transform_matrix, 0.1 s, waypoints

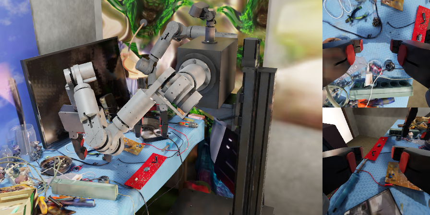R 267 18 106, -33 82 -47, 93 37 0, 106. L 421 281 77, 3 -39 -92, -99 -11 2, 106. Camera -420 1593 866, 35 -87 -34, -93 -37 0
right matrix: -0.172 0.929 -0.328 0.267 0.434 0.370 0.821 0.018 0.884 -0.001 -0.467 0.106; gripper: 0.106
left matrix: 0.109 -0.994 0.025 0.421 -0.913 -0.110 -0.393 0.281 0.393 0.020 -0.919 0.077; gripper: 0.106

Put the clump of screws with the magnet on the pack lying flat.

right matrix: -0.173 0.930 -0.326 0.267 0.431 0.369 0.824 0.018 0.886 0.002 -0.464 0.105
left matrix: 0.102 -0.994 0.028 0.423 -0.843 -0.102 -0.528 0.267 0.528 0.030 -0.849 0.082
